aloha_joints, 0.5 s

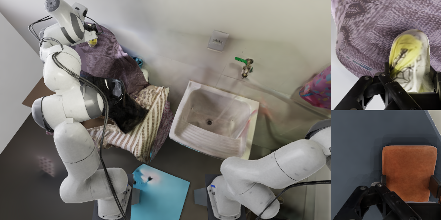R joints -52 29 -42 -106 23 127 -51, 1 -935 303, 0 0 -100, 82 57 0, 64. L joints 11 32 3 -75 -16 130 4, 802 458 479, 43 -7 -90, -22 96 -18, 55. Camera -41 32 1299, 42 -1 -91, 0 -100 1
[0.185, 0.556, 0.057, -1.305, -0.274, 2.264, 0.075, 0.63, -0.912, 0.509, -0.734, -1.858, 0.409, 2.215, -0.894, 0.73]

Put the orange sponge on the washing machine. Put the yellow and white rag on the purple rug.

[0.180, 0.535, 0.065, -1.313, -0.268, 2.240, 0.070, 1.00, -0.884, 0.461, -0.761, -1.860, 0.372, 2.179, -0.867, 1.00]
